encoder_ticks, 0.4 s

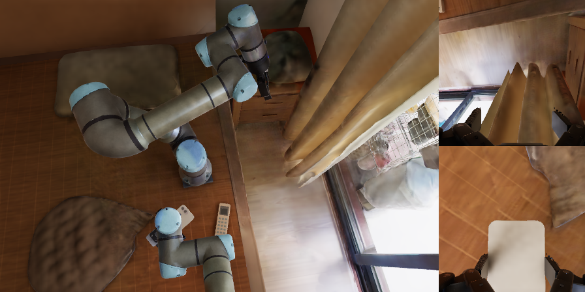R joints 176 -85 119 -128 -84 57, -132 122 123, -12 6 -99, -49 86 12, 72. L joints 106 -118 111 -97 -111 27, 322 491 386, 32 -27 -91, 25 95 -19, 88. Camera 29 -19 1284, 8 35 -93, 98 -22 0
4053,1079,3407,595,1097,2696,72,3258,701,3312,939,785,2351,88

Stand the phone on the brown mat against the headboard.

3988,1040,3308,612,1124,2575,31,3440,803,3280,1057,679,2649,88
